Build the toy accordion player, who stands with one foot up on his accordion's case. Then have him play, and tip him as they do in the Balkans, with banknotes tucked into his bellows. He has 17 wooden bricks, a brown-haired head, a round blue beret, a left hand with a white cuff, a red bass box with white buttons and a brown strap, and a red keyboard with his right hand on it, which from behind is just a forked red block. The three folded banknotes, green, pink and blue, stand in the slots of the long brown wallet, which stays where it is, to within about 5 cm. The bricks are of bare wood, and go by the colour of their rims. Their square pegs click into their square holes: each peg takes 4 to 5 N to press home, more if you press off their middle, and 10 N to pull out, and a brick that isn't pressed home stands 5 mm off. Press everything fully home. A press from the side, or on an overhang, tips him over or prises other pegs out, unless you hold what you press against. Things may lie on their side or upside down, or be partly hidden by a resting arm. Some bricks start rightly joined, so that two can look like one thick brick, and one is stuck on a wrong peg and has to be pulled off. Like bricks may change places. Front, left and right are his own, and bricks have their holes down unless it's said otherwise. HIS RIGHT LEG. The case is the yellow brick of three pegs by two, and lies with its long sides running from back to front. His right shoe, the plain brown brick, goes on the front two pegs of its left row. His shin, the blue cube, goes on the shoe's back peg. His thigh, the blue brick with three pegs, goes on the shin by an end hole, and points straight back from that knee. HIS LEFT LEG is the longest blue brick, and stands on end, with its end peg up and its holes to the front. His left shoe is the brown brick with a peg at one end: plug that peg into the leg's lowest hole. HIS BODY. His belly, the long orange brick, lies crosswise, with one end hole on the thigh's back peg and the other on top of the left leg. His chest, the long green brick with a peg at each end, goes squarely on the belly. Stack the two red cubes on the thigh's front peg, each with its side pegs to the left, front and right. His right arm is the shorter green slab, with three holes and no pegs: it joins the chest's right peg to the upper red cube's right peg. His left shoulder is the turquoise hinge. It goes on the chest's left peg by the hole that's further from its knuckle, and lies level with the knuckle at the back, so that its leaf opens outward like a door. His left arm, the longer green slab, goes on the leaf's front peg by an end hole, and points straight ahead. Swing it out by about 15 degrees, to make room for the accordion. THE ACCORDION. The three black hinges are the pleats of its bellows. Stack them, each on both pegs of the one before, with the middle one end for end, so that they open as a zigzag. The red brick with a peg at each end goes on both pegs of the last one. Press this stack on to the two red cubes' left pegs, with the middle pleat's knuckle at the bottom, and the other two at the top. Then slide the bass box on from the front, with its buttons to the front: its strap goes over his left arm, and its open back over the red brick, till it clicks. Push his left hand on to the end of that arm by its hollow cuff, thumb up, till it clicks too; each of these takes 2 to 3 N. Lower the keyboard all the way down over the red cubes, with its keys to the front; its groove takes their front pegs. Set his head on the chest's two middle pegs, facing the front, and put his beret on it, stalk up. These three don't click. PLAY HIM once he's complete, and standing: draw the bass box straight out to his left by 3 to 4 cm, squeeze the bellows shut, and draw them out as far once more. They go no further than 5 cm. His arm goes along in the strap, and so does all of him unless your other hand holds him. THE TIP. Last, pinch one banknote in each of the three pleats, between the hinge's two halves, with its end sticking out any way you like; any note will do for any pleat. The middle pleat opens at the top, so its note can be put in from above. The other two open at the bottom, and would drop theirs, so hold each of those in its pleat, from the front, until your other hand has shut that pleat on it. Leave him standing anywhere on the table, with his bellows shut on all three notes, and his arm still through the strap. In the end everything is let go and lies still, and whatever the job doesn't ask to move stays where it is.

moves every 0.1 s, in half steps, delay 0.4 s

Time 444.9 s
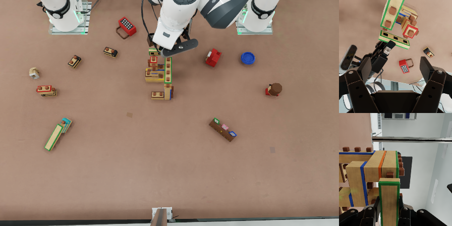C571 R496719393471499404500400501031e434636457 L497688383487595529405497469077e597607439

R520500501501492499490 L483560475496524493500
R520500501501492499490 L491560478496522493500
R520500501501492499490 L497544479496516493500
R520500501501492499490 L498540480495510494500
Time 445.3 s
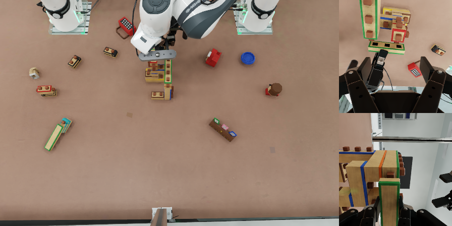C571 R496719393471499404500400501031e434635457 L489697382495596528400497492077e589615432

R520500501501492499490 L501536480495506494500
R518498499500492500490 L504536480494504497500
R514498501 L505536479494504497500
R508500500 L508532479494504497500
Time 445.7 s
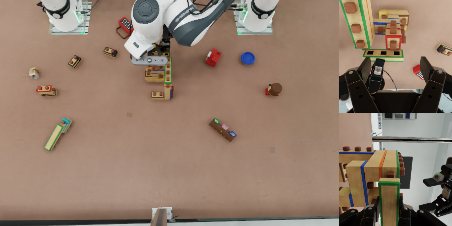C571 R496719393471500404500400500031e434635457 L487704383499596529400498501077e585619430

R506500500 L511532482495502494500
R506500500 L512530484495502494500
R506500500 L511532485493502495500
R506500500 L512534486493502495500
